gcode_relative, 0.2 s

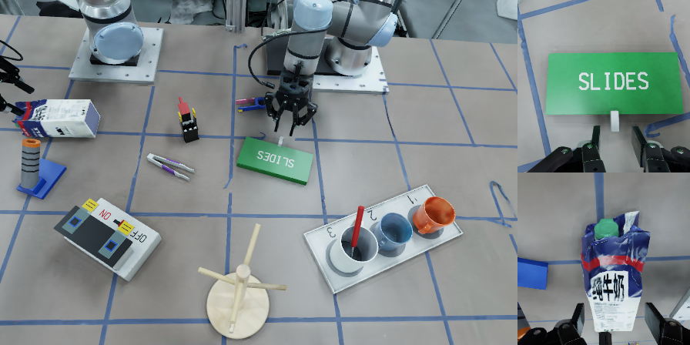R 300 -511 105, -1 59 -81, -100 2 3, 68. L 328 136 66, 26 -8 -96, -29 -96 0, 37. Camera 881 -1 772, -51 8 -86, 2 100 8

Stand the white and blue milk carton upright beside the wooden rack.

T1 G91 G1 X0.2 Y4.8 Z-9.1 A0.4 B0.2 C0.3 S88.0
T2 G91 G1 X0.0 Y0.0 Z0.0 A0.0 B0.0 C0.0 S36.4
